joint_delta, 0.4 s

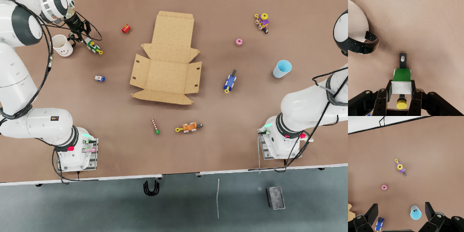R joints -6 3 2 -87 -1 93 7, 586 -569 479, 6 -3 -100, -18 -98 2, 88. L joints -2 32 2 -108 -16 128 -39, 586 490 63, -17 -20 -97, 76 -66 0, 37. Camera -255 16 1139, 31 0 -95, -6 -100 -1

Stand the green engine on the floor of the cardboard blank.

R528488526418511523568501 L476416497474519445491463
